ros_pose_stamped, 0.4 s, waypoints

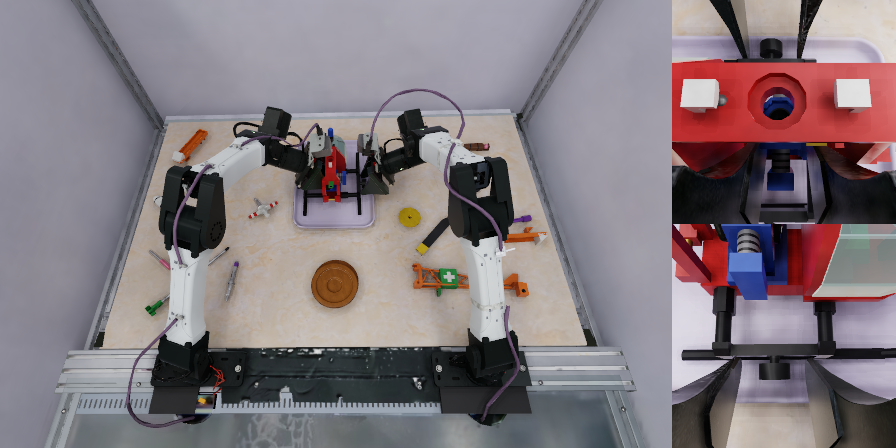R 475 -72 39, -1 86 -51, 100 0 -1, 54. L 461 26 72, 0 -88 -48, -100 0 0, 32. Camera -114 -18 855, 49 2 -87, 0 -100 -2
right_pose: {position: {x: 0.4747, y: -0.0717, z: 0.0389}, orientation: {x: -0.616, y: -0.613, z: -0.345, w: 0.353}}
right_gripper: {position: 0.0537}
left_pose: {position: {x: 0.4614, y: 0.0258, z: 0.0715}, orientation: {x: 0.610, y: -0.606, z: 0.361, w: 0.361}}
left_gripper: {position: 0.0324}

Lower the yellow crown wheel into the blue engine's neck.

right_pose: {position: {x: 0.4731, y: -0.0902, z: 0.0932}, orientation: {x: -0.619, y: -0.617, z: -0.342, w: 0.346}}
right_gripper: {position: 0.0535}
left_pose: {position: {x: 0.4615, y: 0.0257, z: 0.0716}, orientation: {x: 0.610, y: -0.606, z: 0.361, w: 0.361}}
left_gripper: {position: 0.0320}
